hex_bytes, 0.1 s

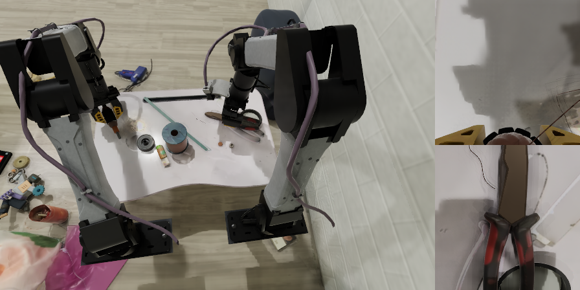R 85 575 391, -10 99 3, 18 -1 98, 93. L -309 605 362, 8 92 -38, 84 15 53, 31. Camera 650, 6 91 41, 100 -7 0

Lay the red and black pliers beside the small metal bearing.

7FB8098007FF7ED8070008098038128068007FAFFF
